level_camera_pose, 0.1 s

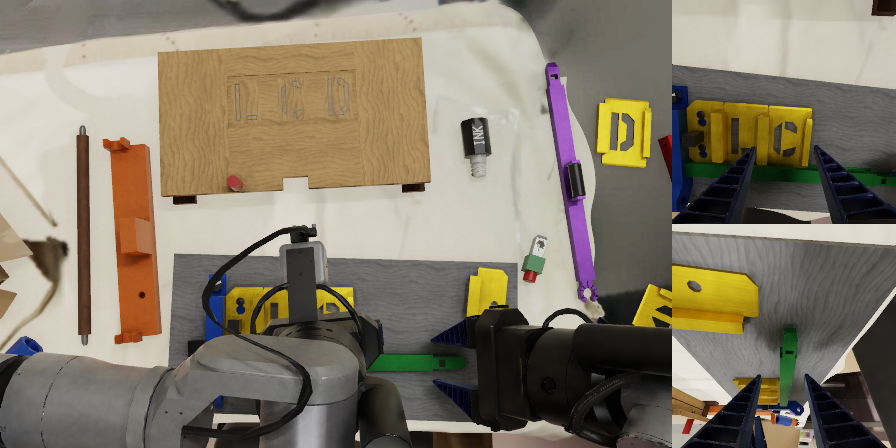R 140 702 -91, -44 90 0, 4 2 -100, 45. L 4 693 -44, 4 97 26, 99 -7 11, 60. Camera 749, 3 100 10, 100 -3 0
R535676227456590500504502400045 L501673239504597526599493511060

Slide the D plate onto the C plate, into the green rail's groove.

R539673232459591502512507401086 L501673239504596526593487534035
